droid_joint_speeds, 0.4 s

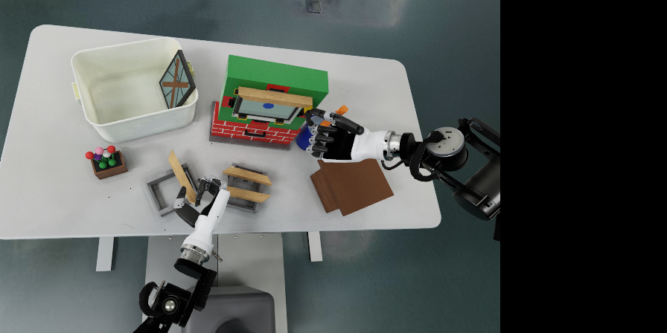R joints 81 -37 1 77 68 -25 -29, 493 -58 232, 74 66 11, 14 2 -99, 17, tips -63 125 174, -72 165 191, -67 123 143, -86 121 132, -107 126 124. L joints 13 3 -57 -113 -100 -10 -16, 364 169 85, 68 49 -54, 52 -85 -11, 32, tips 31 112 191, 33 180 200, 40 128 150, 61 130 141, 82 136 135. Camera 195 170 748, 31 -19 -93, 0 -98 20

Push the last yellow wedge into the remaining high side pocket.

[0.09, 0.03, -0.14, -0.07, 0.09, 0.08, -0.01, 1.00, 0.000, 0.000, 0.000, 0.000, 0.000, 0.000, 0.000, 0.000, 0.000, 0.000, 0.000, 0.000, 0.000, 0.000, 0.000, 0.00, 0.00, 0.00, 0.00, 0.00, 0.00, 0.00, 0.59, 0.000, 0.000, 0.000, 0.000, 0.000, 0.000, 0.000, 0.000, 0.000, 0.000, 0.000, 0.000, 0.000, 0.000, 0.000]
